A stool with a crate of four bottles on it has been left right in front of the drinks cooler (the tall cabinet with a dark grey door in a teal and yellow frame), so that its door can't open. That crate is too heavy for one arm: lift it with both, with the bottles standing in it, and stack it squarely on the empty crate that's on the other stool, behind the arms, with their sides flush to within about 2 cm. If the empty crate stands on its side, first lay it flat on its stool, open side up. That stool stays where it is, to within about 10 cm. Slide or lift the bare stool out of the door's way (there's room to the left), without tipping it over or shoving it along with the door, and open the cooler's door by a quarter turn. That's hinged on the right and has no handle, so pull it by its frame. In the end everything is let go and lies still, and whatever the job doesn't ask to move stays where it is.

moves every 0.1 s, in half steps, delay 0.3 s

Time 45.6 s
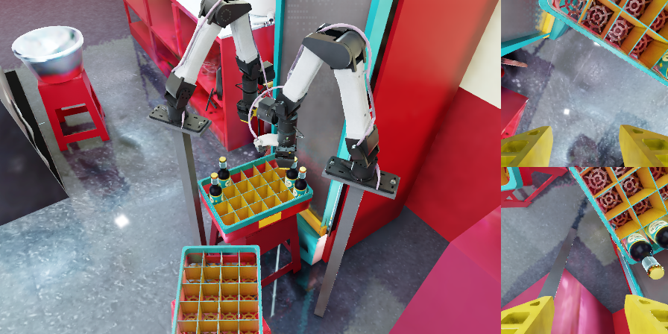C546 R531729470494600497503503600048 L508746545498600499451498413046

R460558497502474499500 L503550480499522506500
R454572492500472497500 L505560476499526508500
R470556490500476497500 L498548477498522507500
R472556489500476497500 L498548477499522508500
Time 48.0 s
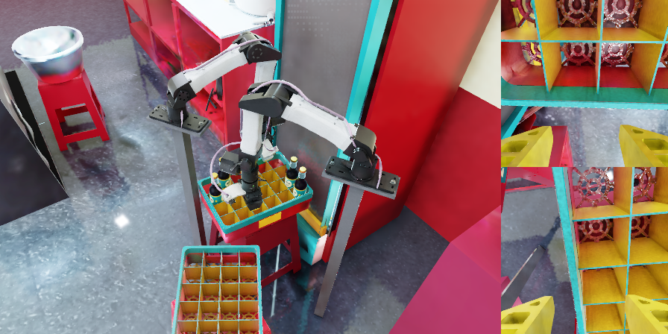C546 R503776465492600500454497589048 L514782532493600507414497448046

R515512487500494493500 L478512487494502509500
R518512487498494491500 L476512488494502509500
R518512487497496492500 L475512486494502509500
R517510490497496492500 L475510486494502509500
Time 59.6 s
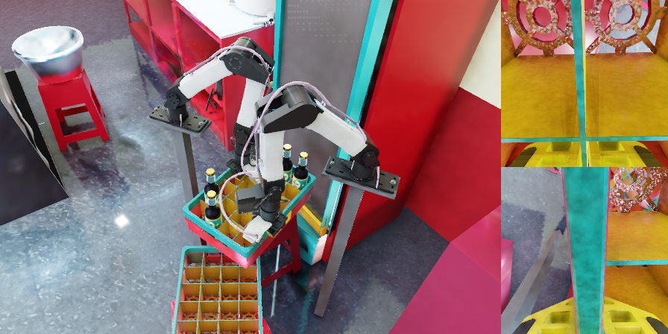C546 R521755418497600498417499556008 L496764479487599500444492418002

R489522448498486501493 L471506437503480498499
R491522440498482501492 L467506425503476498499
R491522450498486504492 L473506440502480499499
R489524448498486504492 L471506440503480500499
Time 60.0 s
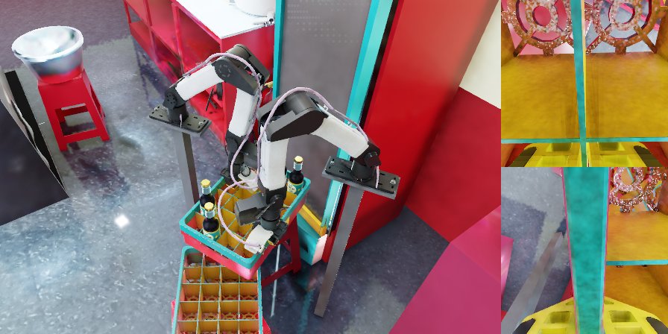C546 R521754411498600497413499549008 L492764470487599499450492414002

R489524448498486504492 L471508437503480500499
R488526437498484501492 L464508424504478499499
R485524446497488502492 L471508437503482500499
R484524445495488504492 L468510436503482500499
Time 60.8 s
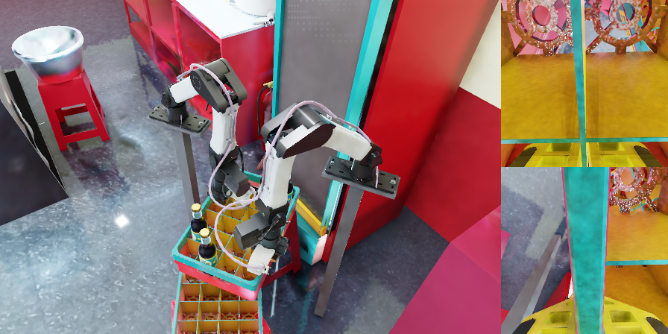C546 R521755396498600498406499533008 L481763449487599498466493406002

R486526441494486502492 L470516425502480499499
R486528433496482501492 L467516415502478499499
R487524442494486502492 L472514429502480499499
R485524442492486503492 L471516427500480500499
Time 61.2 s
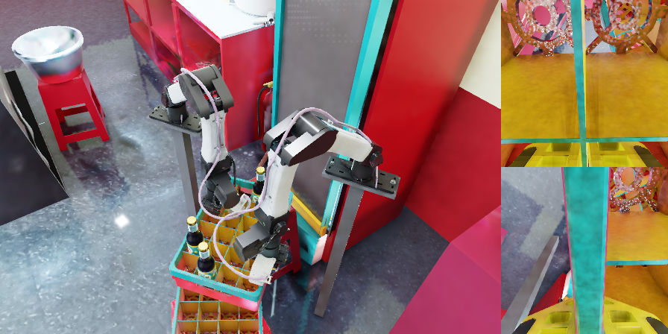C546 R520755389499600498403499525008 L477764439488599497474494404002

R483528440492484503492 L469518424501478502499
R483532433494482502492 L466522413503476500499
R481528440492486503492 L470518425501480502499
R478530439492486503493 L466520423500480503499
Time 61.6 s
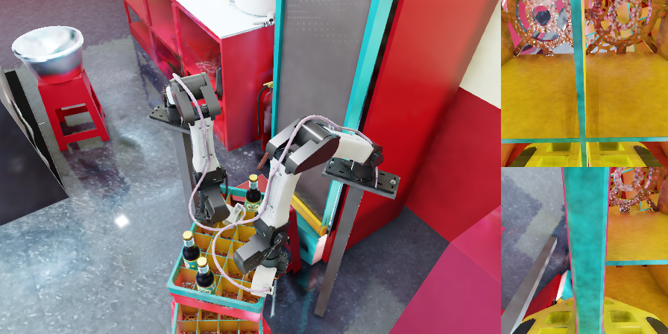C546 R520756382500600499401500517008 L473765429489599497482494402002

R477534438492484503493 L465524422500480503499
R478542437492482503492 L464530414501478502499
R479538441491486504493 L467526425500480503499
R477530445491488504492 L470520432500482503499
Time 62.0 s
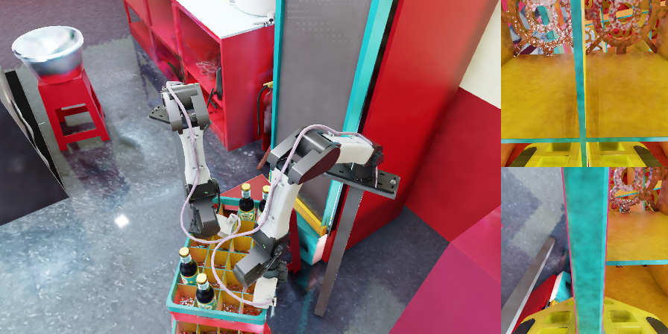C546 R520758377501600499401501510008 L469767420490599496489495401002

R477526448491490504493 L472516439500484503499
R478528449491490504492 L475516442500486503499
R477526452489492505492 L477514445498486504499
R477522455489494505492 L478510454498488504499
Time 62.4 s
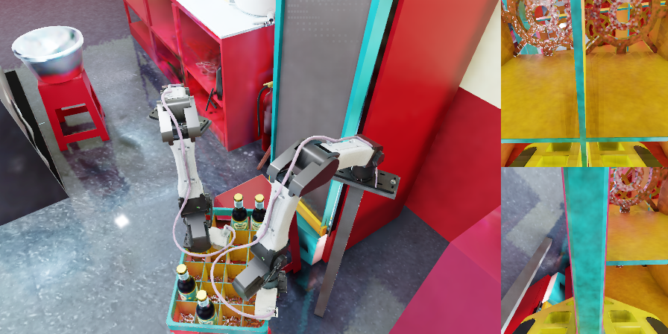C546 R519762372502600500400502502008 L465771411491599496497496400002

R475520456489494505492 L481508457498490504499
R475518456489496505492 L481506457498490504499
R477518455489496505492 L481506457498490504499
R476518453488496507492 L482504459498492504499
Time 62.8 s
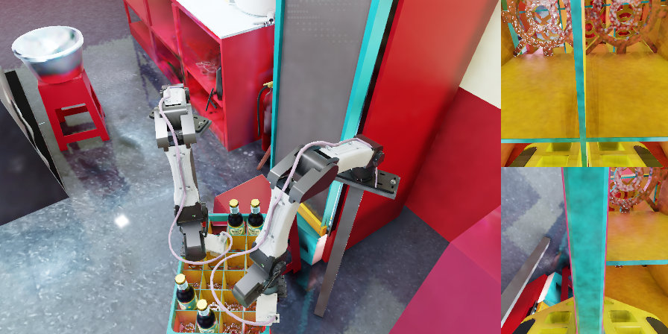C546 R519764370502600500400502498008 L464773407492600496501496400002

R476518453488496507492 L482504459496492505499
R475516456488496507492 L484502462496492505499
R476514458488498507492 L485500466496494505499
R476512461488498507493 L488498469496494505499
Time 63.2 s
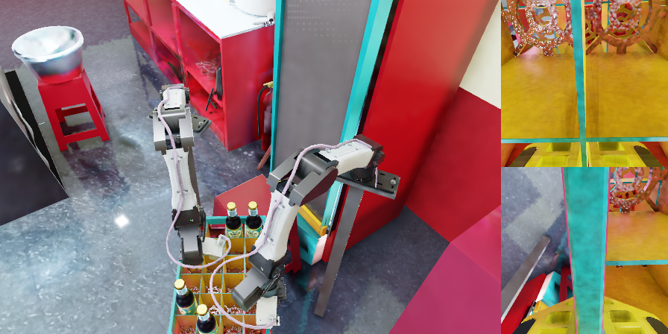C546 R519765368503600501400503495008 L463775404492600496504497400002

R476512461488500507492 L489498471496494505499
R476512461488500507492 L489498471496494505499
R476512461488500507492 L489498471496494505499
R477510462488500507492 L490498473496496505499
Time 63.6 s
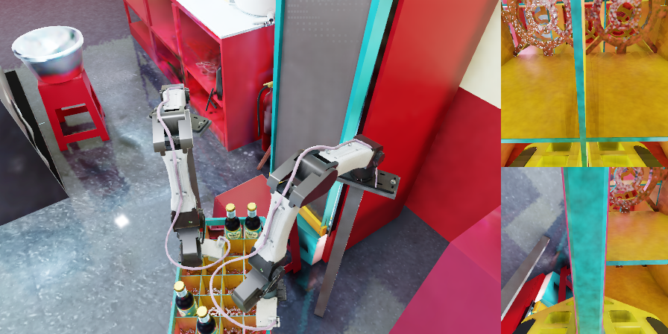C546 R519765368503600501400503495008 L462775403493600496504497400002

R481504467488500507492 L493494478496496505499
R485502473489500505492 L499492486
R490500480490500503492 L502494493
R492500486491500502492 L504496499
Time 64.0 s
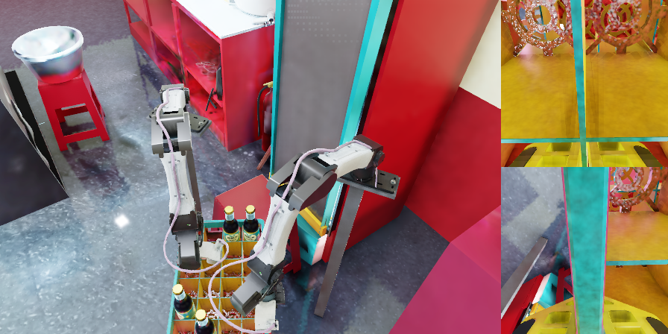C546 R517767366501600500400501494008 L460776400491599496505496400002

R496500488493500500492 L504498502
R497500490493500500492 L505498504
R494518495 L500514507
R490532500 L498528511
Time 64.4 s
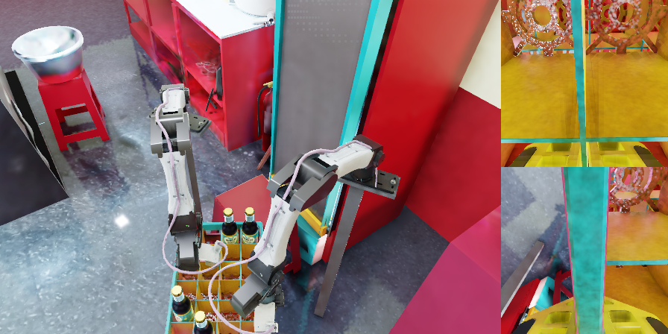C546 R517767365500600499400500494008 L459775399489599494505495400002

R490542500 L495540514
R493532500 L498534514
R494526499 L500530510
R496520495495500496492 L499524506
R496518488493500498492 L500524503
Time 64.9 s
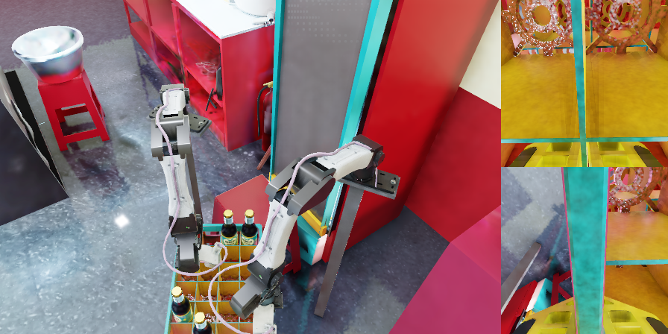C546 R516771365498600499400498494008 L458779400488599495505495400002

R497516490493500498493 L501520502
R498520494 L501522504
R500524497 L502524509
R500530500 L503528510
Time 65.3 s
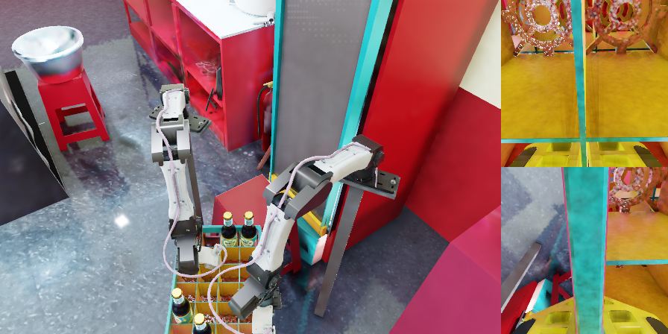C546 R515774365499600498400499495008 L458782400488599494504495400002

R501532502 L504530512
R502532503 L504530512
R502532503 L505530514
R505532506 L506530515
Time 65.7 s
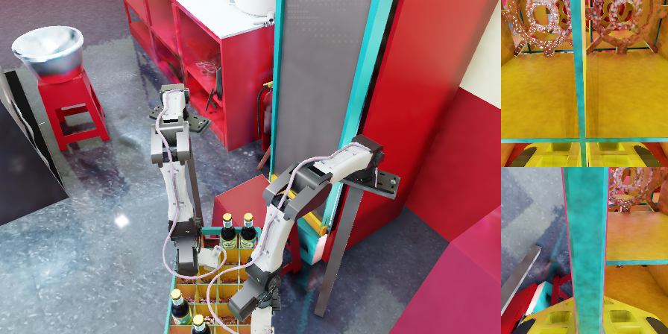C546 R515774364499600498400499495008 L458782399488599494504495400002

R505532506 L506530515
R505532506 L506530515
R505532506 L506528515
R505532506 L506528515
R505532506 L506528515
R505532506497498500538 L505528514500498497540
R505532506497498500538 L505528514500498497540
R511534512499498498526 L505530516500498497529
R538540539509498488500 L501532524502500496505
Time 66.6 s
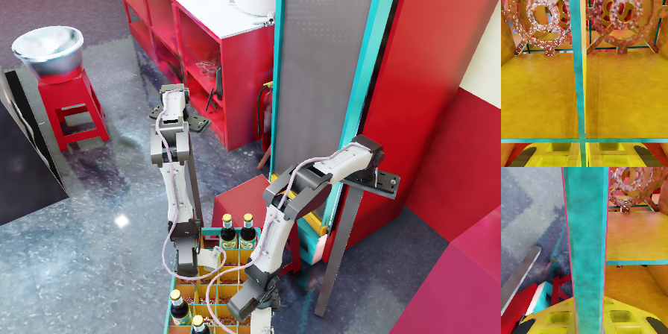C546 R514774363498600497400498495018 L458782399488599495505495400016

R539538543511500487500 L498530524
R539532543511500487500 L498522521
R535520534512500489500 L497512512
R525508521508500491500
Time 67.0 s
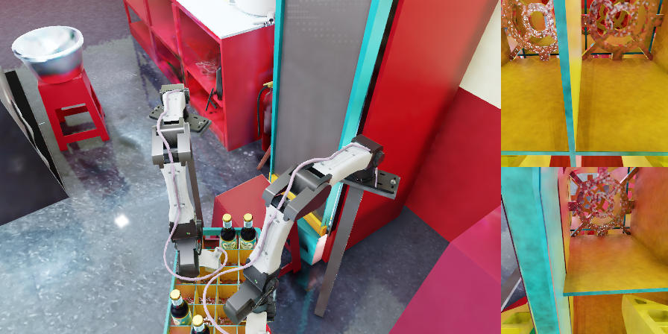C546 R510775360494599491400493494044 L459784399489599494506494400045

R513474508505500494500 L500462490
R509446506505500494500 L502422479
R509420506505500494500 L505378479
R506398505506500495500 L505338474
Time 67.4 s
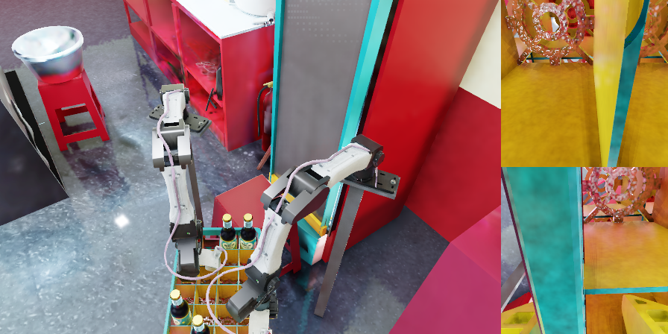C546 R513778363496600493400496495044 L458786401489599495506495400045

R497388500 L518330497496512501506
R488386494502502503500 L529342526496524501506
R483400500502506506500 L535382558500530503509
R482416513504510509500 L541412569501534504507
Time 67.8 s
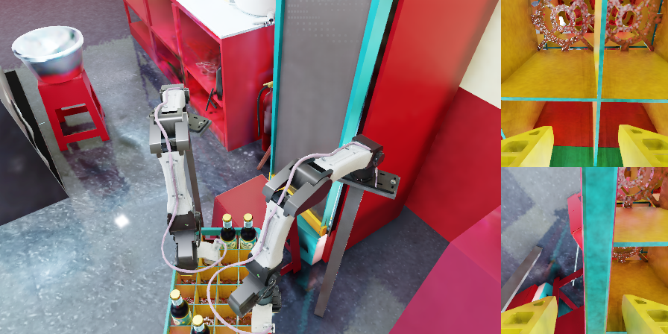C546 R516769365500600496400500494044 L459769400490599494505495400047

R481430521507512510500 L537430567498536504500
R481446519506512508500 L522446541496530505500
R477448519505514511500 L520446535492530506507
R474444519507516512500 L523446535489530505507
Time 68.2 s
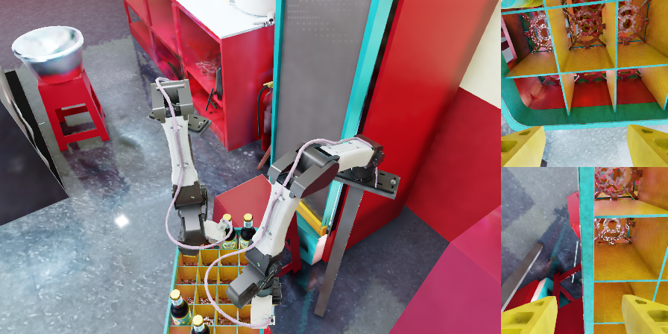C546 R515759367499600497400499496044 L465755411489599497493497400057

R472440523506518515500 L527444554490532507500
R471446514503516515500 L522452531489526505500
R472446516503516515500 L523460528486526505506
R470446517503516515500 L522466536486528508506
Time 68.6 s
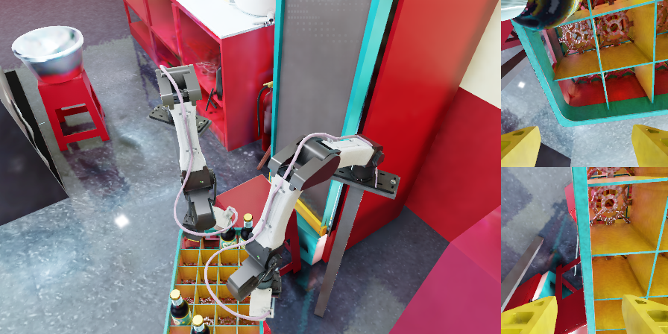C546 R514756371497600501400497501044 L469750422486599501482498402063

R469442522505518516500 L523468555489532508500
R468446514503516515500 L524470532488524507500
R469446515503516518500 L526478528485526506508
R471446519505516516500 L528486531484530505508
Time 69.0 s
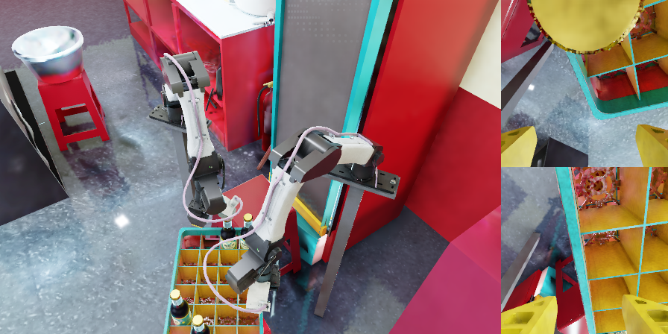C546 R512753375493600505400493506044 L472747432483599502472497404068

R472444526506518518500 L534490550485532506500
R469448515502516516500 L530488530485526503500
R470446517503516518500 L539498519483526500508
R470446520503516518500 L548508514482528499508
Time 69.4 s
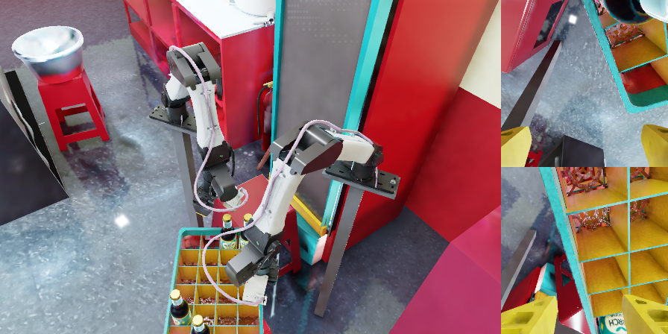C546 R511750379490599508401489512044 L475748443480598503463495407076

R471442524504518519500 L556518526482530499500
R470448517503514518500 L544516522486524501500
R470448517503516518500 L541530522489526498507
R470448520504516519500 L545538517488528497507
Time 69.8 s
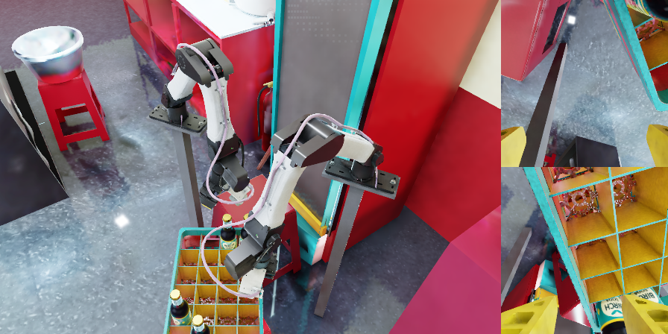C546 R509747382487599511402485516044 L481749447480598500456491411083

R470444527505518521500 L557550517488528497500
R471448519503516518500 L553534508488520494500
R470448520503516520500 L560536498486520491500
R471448521503516520500 L562542494485522489500
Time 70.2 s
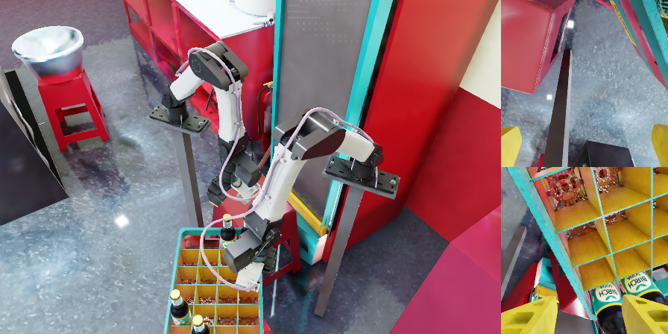C546 R508744386484598514404481521044 L486755453479598499448488415090

R471444529505518521500 L569556496486522491500
R471450519503514520500 L556542499488516491500
R470448520503516520500 L556540496487518489500
R472448523503516520500 L560546493487518489500
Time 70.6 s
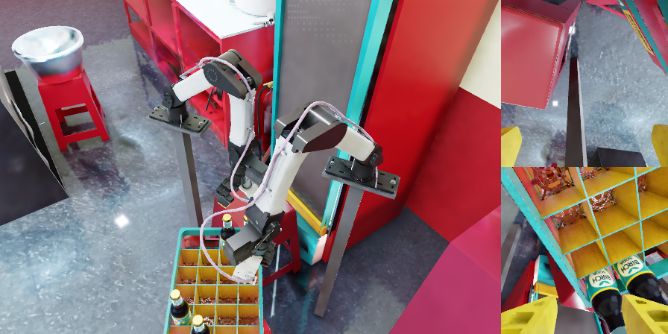C546 R506741391480596519407476527044 L495764457481598497442486420090

R469446528504518522500 L568560495486520488500
R471450521503516520500 L555544497488514491500
R471450521504516522500 L550542498487516489500
R472448523504516522500 L554548495487518489500
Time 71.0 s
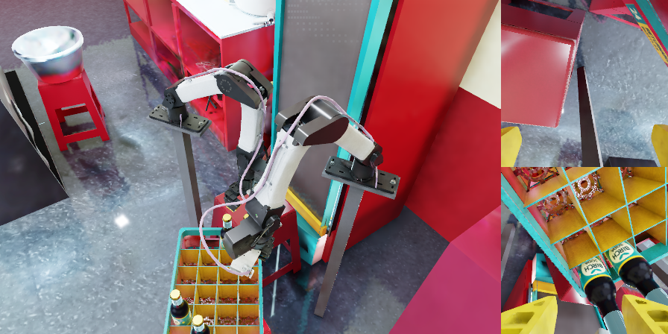C546 R505738394478595522409472531044 L501772458484599496437486423090

R471446531505518524500 L565562497486518488500
R469450522504514522500 L549546496487514489500
R469450522504516522500 L548544497487514489500
R471450524504516522500 L552548497486516488500
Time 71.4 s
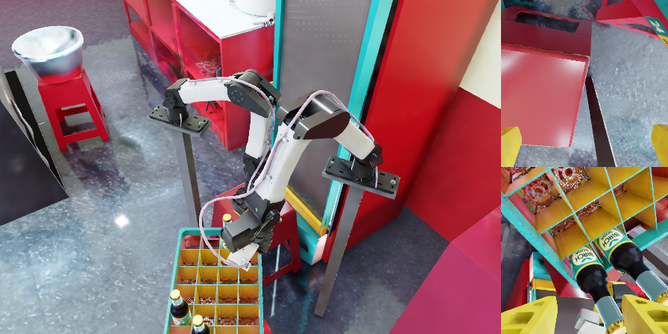C546 R504736399475593526412467535044 L507781460487599494433486427090

R472446530503518525500 L565564497485518486500
R473450525504514522500 L549546496487514489500
R472450526505514524500 L546544496487516489500
R472450526505516524500 L548548494486518488500
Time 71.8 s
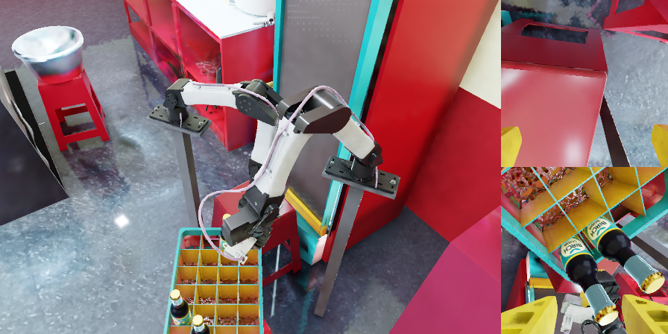C546 R502733404472591530417462540044 L515792462492599492428488431090

R472448530505518524500 L558558495484518485500
R473450525502516523500 L545546497485514489500
R474452522504514522500 L536536496486514491500
R477456519504512522500 L537528490486514491500
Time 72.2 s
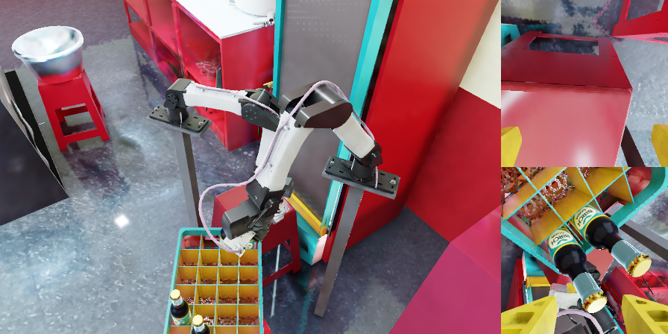C546 R501731408470589534421457543044 L521801464496599490424491435090

R476456518503512520500 L541528488485512489500
R477456517503512520500 L535524490486510491500
R475456513501510519500 L529518489487510492500
R475458511501510519500 L525512487487510492500
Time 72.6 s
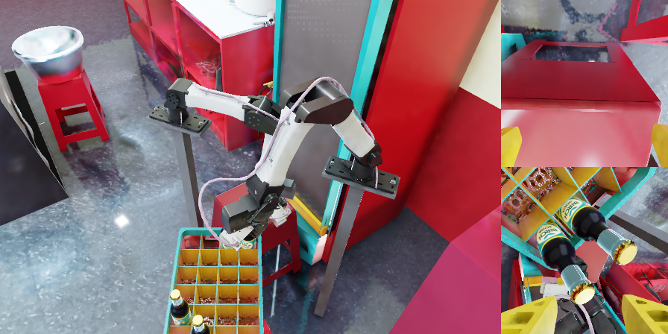C546 R501729411468587537424453545044 L525808466499599488421492439090

R477462509501508519500 L525508484487510492500
R480462510503508518500 L524508485487508492500
R480460510502508516500 L527508485487508492500
R479460508500508517500 L527510485488508494500
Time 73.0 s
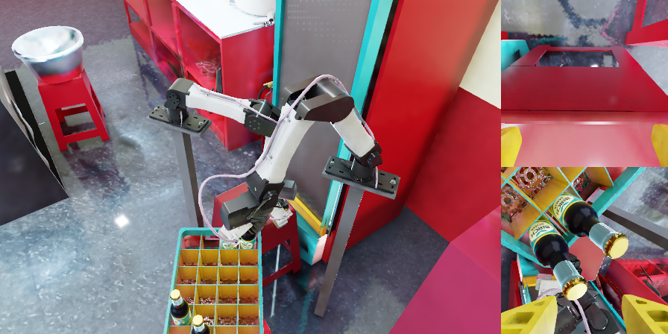C546 R500728413467586538426451547044 L526812467501599487420492441090

R478460507500508517500 L524504485488506494500
R480462503500508517500 L521498485489506495500
R481464501502506516500 L515494484489504498500
R481464501501506514500 L514494485489504498500
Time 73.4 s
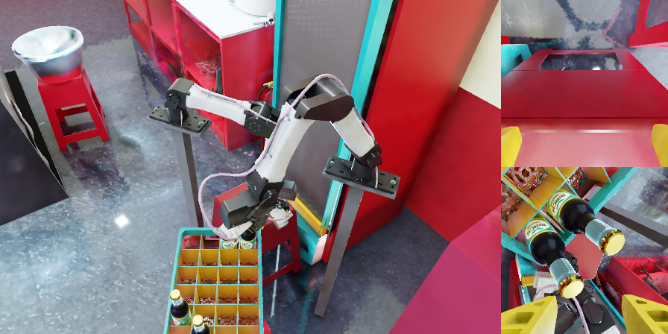C546 R500727414467586539427450547044 L528814467503599486419494442090

R481464501501506514500 L515494484489504498500
R483470500499504513500 L515494484490504497500
R490482500502502509500 L512494486490504497500
R496494501 L507496490493502498500
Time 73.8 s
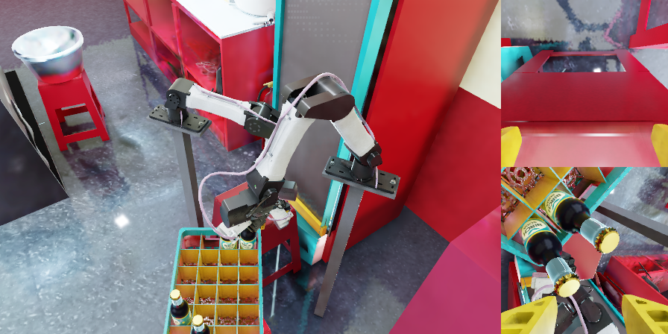C546 R499726414466585540429449548044 L528814467503599485419493442090

L504498495
L503498498
hold
hold
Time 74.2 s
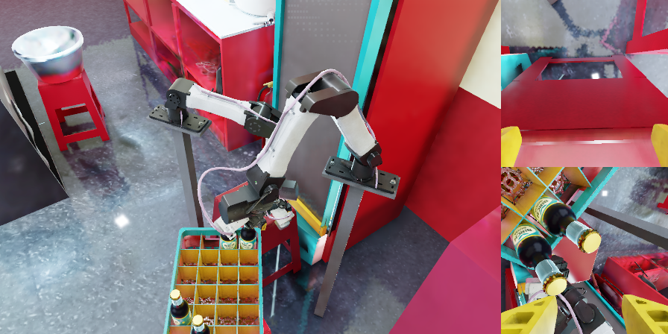C546 R497723414462583541433445549044 L529814465503598481418492444090

hold
hold
hold
hold
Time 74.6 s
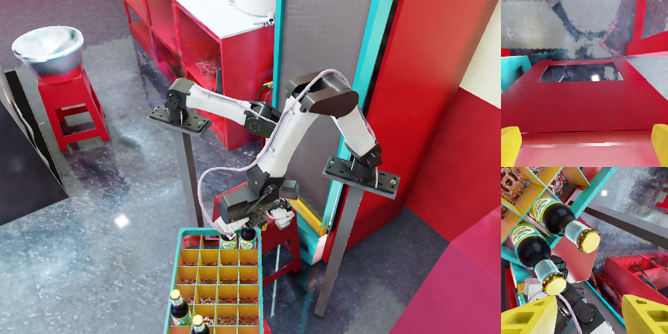C546 R497723414462583541433445549044 L529814465503598480418492444090

hold
R500488517501506504500 L498520504
R499474533504512509500 L498542504
R497456554509522518505 L498564504
R493438568510528527505 L491576504
R491440562510526527500 L488564504
R493438565511528529500 L481548514505500506500
R494440569511528529500 L477534522509500508500
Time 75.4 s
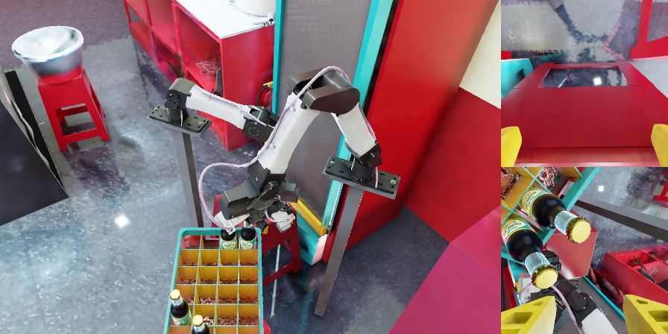C546 R497720419462581545437441551047 L531820465506598480418493444090

R497446564512526526500 L481526524510500507500
R497442567513528528507 L475518533513502508500
R495440568512530531507 L462514546517500513500
R498446561510526527505 L456512548518500514500
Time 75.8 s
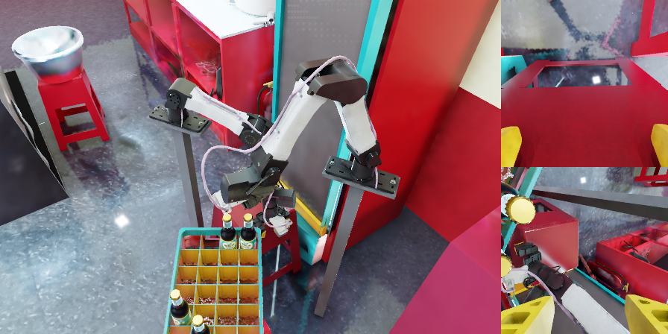C546 R496711431459572556454431556048 L529828466505598480418493444090

R500442567512528531505 L441512561522502516500
R501440569514528532500 L430512574527502520500
R499446560513526528500 L428512575528502521500
R497442564512528531500 L421514585532500524500
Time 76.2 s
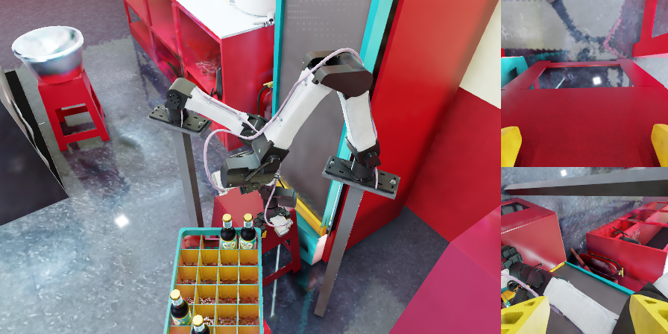C546 R496704440459564565470423557057 L529828467505598480418493444090

R499438566515528534500 L410514591536500526500
R498444558512524531500 L411512588535500527500
R502440563514526532507 L401514595537500527500
R501438566515530534507 L396512601538500532500
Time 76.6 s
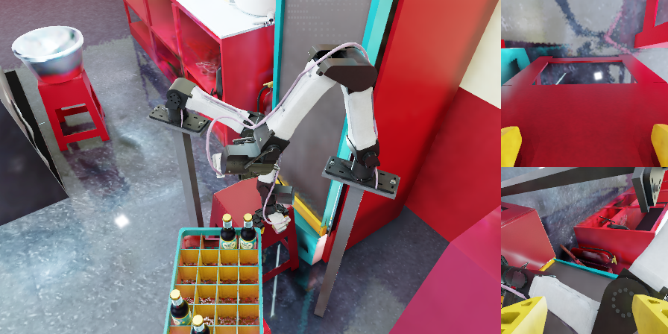C546 R496699448461557573484418556059 L527828471504599483417494444090

R503446558512526531500 L400510591537500530500
R504444559514526532500 L395510600539500533500
R502440560515528534500 L389508606542500536500
R503442558514526532500 L390506603542498536500
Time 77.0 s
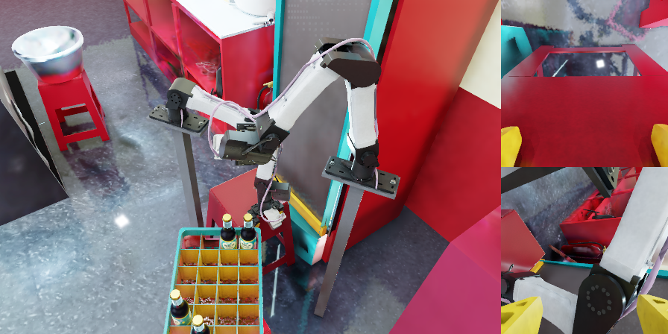C546 R497692458465548581502414551065 L522828479500600491418496444090

R503442562514528532506 L381504612543500538500
R501440562515528534506 L376504616540500538500
R496448545511520529500 L387504593533500535500
R492448540511518529500 L390504586530502535500
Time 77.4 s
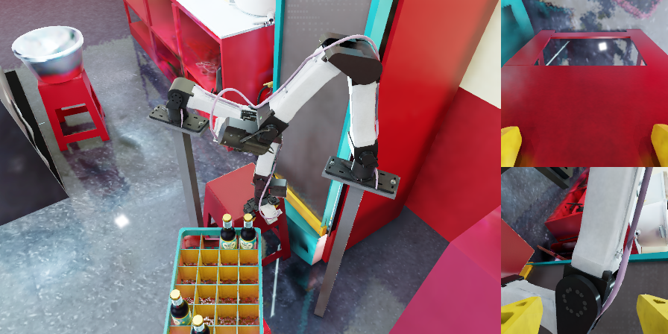C546 R498686469473539588518412544067 L516829491495600504418498442090

R492442546511520532500 L388504584528502531500
R493436558513526535500 L385502594526502533500
R496434565514528537500 L380502600526502533500
R497434564516530538507 L378502604525502531500
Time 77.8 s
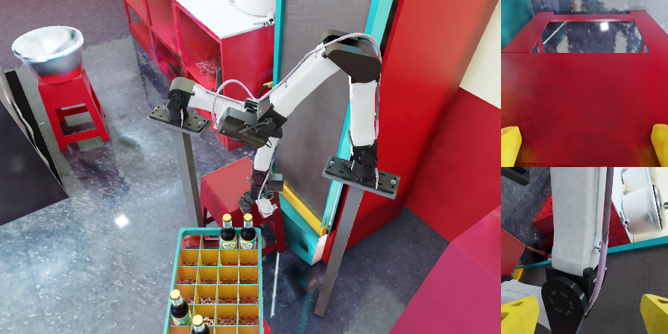C546 R499682476479533592529412538070 L510830502489599512419498441090

R499438566517530537507 L380500600525504531500
R499442566516528535500 L386500591523506528500
R501448569518528534500 L395498590521506525500
R502454570516528533500 L401498588517504523500
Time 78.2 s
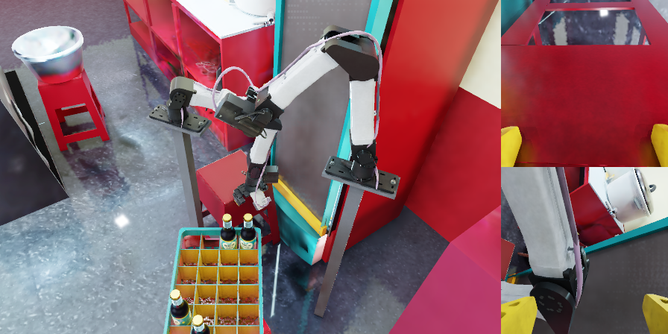C546 R500676485488527595542414530074 L503830514485597517421498439090

R498458568517528530500 L410496583515504521500
R498460571517528530507 L413496584514502519500
R499464573517528530507 L416496582513502518500
R502466573517528530500 L418496578511504519500
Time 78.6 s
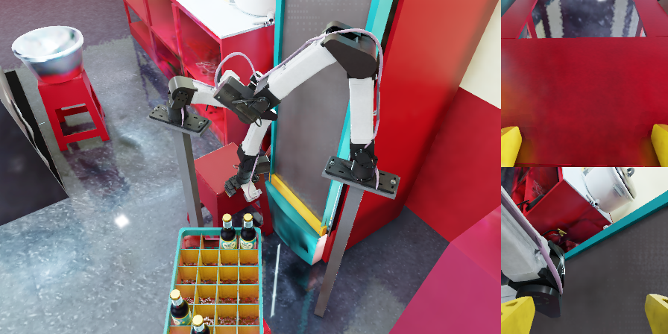C546 R502669498500519598558420515076 L491831529479596521422497438090

R502468578518528531500 L416496579511502519500
R504468579518528531500 L418496578511504519500
R502470578518528531500 L422494572510502517500
R505472581518528531500 L424494576510502517500
